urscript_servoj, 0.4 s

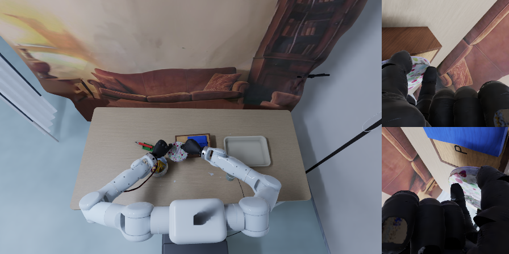R joints -53 -54 23 -90 -82 -8 -10, 479 30 128, 14 43 -89, -59 -69 -43, 32, tips 5 -128 190, 5 -168 193, -6 -135 119, 4 -134 105, 26 -135 103. L joints 61 -28 -26 -99 69 8 17, 480 157 126, 25 -38 -89, 74 -52 43, 31, tips 14 132 192, 18 174 189, -2 143 106, 14 142 90, 39 133 86. Camera -103 27 1410, 50 -2 -87, -4 -100 0
servoj([-0.9328, -0.9460, 0.4074, -1.5698, -1.4376, -0.1391, -0.1770]) # right
rq_move(163) # right
set_thumb([0.005, -0.128, 0.190]) # right
set_index([0.005, -0.168, 0.193]) # right
set_middle([-0.006, -0.135, 0.119]) # right
set_ring([0.004, -0.134, 0.105]) # right
set_little([0.026, -0.135, 0.103]) # right
servoj([1.0614, -0.4969, -0.4504, -1.7271, 1.2081, 0.1438, 0.2896]) # left
rq_move(172) # left
set_thumb([0.014, 0.132, 0.192]) # left
set_index([0.018, 0.174, 0.189]) # left
set_middle([-0.002, 0.143, 0.106]) # left
set_ring([0.014, 0.142, 0.090]) # left
set_little([0.039, 0.133, 0.086]) # left

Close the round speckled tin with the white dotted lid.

servoj([-0.9829, -1.0525, 0.4029, -1.6069, -1.5049, -0.0974, -0.0639]) # right
rq_move(156) # right
servoj([1.1299, -0.3490, -0.4580, -1.7485, 1.1564, 0.1538, 0.4332]) # left
rq_move(165) # left
set_index([0.018, 0.173, 0.189]) # left
